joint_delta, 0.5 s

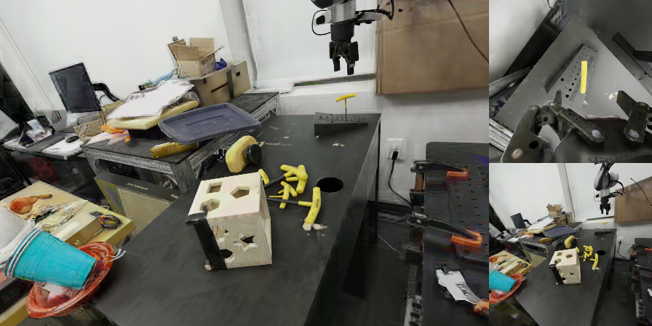R joints -29 23 -18 -108 10 130 -93, 442 -451 203, 0 -1 -100, -65 76 -1, 88. Camera 236 539 440, 53 -71 -47, -85 -48 -22

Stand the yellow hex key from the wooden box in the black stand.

R513500488507487486516499
